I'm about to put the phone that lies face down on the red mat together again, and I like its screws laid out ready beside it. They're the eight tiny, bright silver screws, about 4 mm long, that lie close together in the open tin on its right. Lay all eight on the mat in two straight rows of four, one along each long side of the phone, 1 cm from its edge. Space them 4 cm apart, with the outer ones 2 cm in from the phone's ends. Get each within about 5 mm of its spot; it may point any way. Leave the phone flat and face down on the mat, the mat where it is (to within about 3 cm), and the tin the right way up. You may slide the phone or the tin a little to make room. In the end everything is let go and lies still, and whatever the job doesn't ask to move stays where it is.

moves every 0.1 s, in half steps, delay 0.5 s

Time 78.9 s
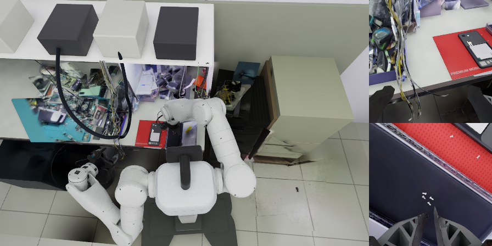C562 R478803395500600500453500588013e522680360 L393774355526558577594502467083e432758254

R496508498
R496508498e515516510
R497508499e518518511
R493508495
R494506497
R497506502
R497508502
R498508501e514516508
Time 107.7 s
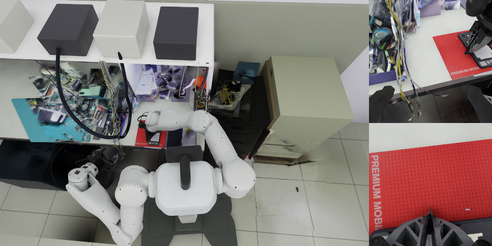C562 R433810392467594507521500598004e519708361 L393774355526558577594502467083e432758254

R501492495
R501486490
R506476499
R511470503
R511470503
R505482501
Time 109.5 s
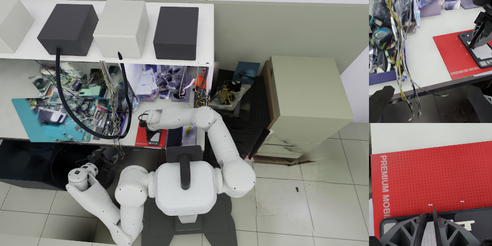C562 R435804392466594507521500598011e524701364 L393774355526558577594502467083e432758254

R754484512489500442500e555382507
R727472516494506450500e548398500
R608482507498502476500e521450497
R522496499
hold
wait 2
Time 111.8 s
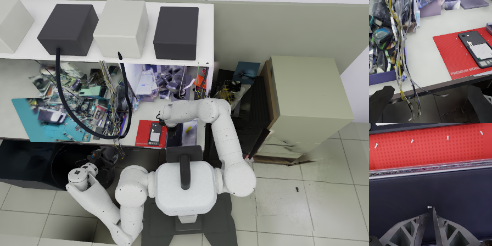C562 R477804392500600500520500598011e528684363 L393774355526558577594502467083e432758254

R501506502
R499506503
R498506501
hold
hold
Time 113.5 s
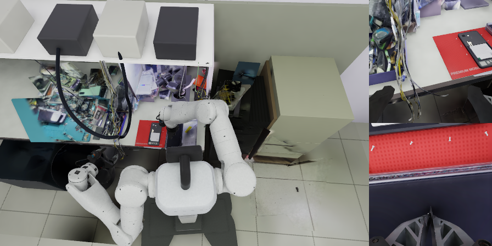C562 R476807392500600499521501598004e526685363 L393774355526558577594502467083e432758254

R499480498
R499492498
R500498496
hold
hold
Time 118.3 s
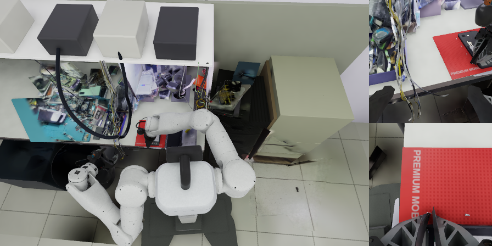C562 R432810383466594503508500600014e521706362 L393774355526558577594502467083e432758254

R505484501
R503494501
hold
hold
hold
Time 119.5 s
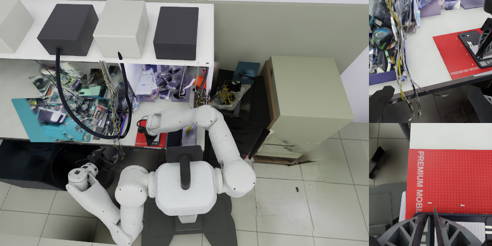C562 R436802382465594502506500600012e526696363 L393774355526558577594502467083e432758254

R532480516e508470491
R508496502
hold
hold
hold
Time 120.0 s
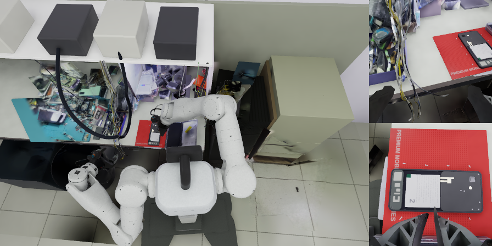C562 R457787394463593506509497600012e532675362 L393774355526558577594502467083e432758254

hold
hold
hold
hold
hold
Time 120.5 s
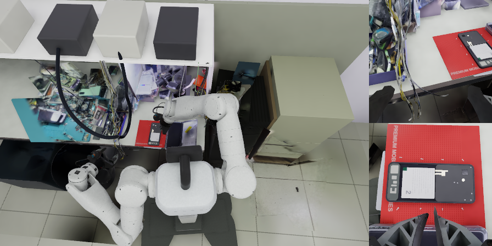C562 R458787394463593506509497600012e533672361 L393774355526558577594502467083e432758254

hold
hold
hold
hold
hold
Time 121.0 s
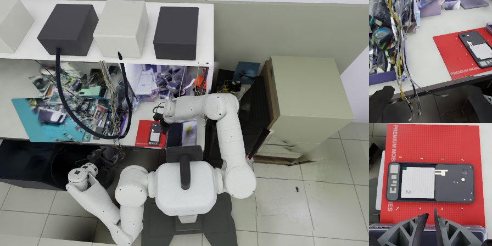C562 R458787394463593506509497600012e533672361 L393774355526558577594502467083e432758254

hold
hold
hold
hold
hold
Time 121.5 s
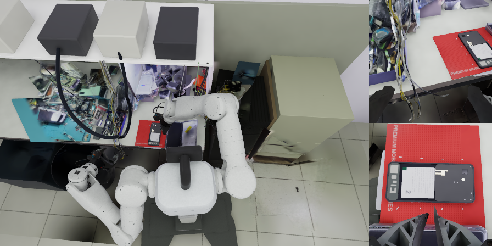C562 R458787394463593506509497600012e533672361 L393774355526558577594502467083e432758254

done
